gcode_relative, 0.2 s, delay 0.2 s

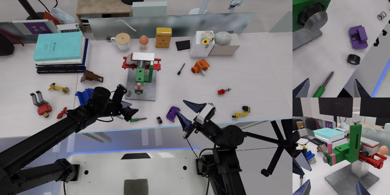R 218 -178 247, 70 72 0, 72 -70 -4, 53. L 260 14 142, 26 -75 -61, -68 -59 43, 51. Camera 32 -29 793, 39 -3 -92, -4 -100 1

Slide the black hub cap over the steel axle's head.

T1 G91 G1 X0.0 Y0.0 Z0.3 A0.0 B0.0 C0.0 S53.9
T2 G91 G1 X-5.4 Y-12.7 Z-15.3 A0.5 B-4.1 C-1.9 S51.9
